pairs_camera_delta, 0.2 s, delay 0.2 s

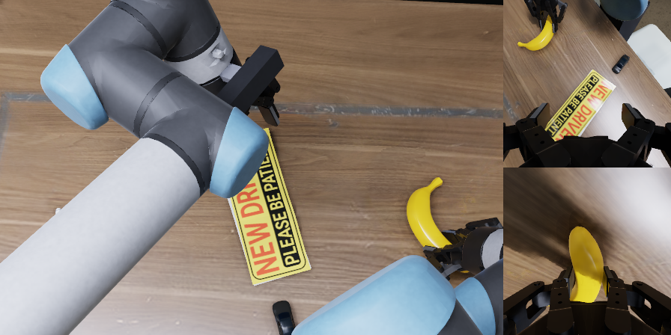R 314 128 1025, -27 3 96, -78 58 -24, 34. L 0 -30 824, 35 59 73, -60 74 -31, 85. Camera 1025, 0 -38 -92

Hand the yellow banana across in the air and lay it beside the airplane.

R: position x=+0 y=-5 z=-14 rotation rx=-0.2 ry=+0.2 rz=-0.1 grip=-34 | L: position x=+0 y=+0 z=+0
